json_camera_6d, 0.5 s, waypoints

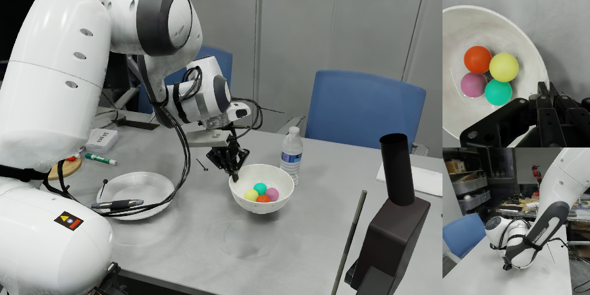R 36 83 1142, 26 88 40, -85 1 53, 5. Camera 780, 0 -85 -53
{"arm": {"position": [0.036, 0.083, 1.142], "rotation": [-0.469, 0.471, -0.747, -0.845, 0.006, 0.534], "gripper": 0.005}}

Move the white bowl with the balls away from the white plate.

{"arm": {"position": [0.124, 0.174, 1.002], "rotation": [-0.473, 0.469, -0.746, -0.844, 0.003, 0.537], "gripper": 0.000}}
